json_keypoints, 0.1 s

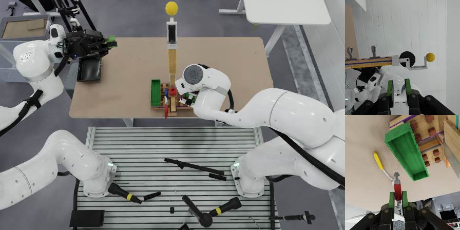R 372 -126 164, 45 -17 -88, 39 92 3, 12. L 382 231 453, 19 -98 2, -1 1 100, 20. Camera -192 -1 1043, 41 1 -91, 0 -100 -1
{"right": {"points": [318.9, -105.6, 269.6, 366.2, -140.2, 163.6, 378.7, -111.0, 164.4]}, "left": {"points": [358.6, 348.8, 450.7, 381.7, 231.3, 472.6, 382.0, 230.8, 432.6]}}

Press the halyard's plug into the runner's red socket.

{"right": {"points": [286.0, -74.8, 289.6, 352.5, -109.4, 195.4, 360.0, -90.8, 196.0]}, "left": {"points": [358.6, 348.7, 450.8, 381.7, 231.3, 472.5, 382.1, 230.8, 432.7]}}
